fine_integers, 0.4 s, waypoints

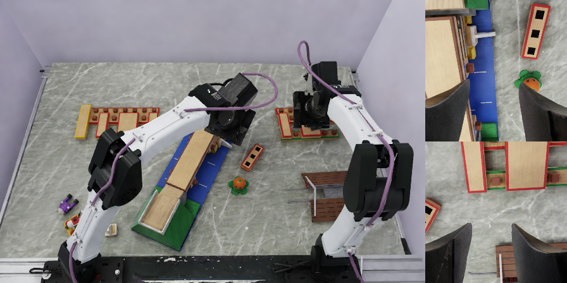R 391 -298 122, 46 -1 -89, -2 -100 0, 46. L 344 -71 137, 40 -25 -88, -49 -87 3, 57. Camera -189 9 974, 52 -4 -85, -2 -100 3
39052,-29831,12218,30496,-338,7495,4573,34426,-7102,13694,28215,-7204,6983,5660

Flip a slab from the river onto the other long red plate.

31682,-33763,16775,30477,-1356,6653,4642,31831,-13188,7418,27133,-8488,7739,5742
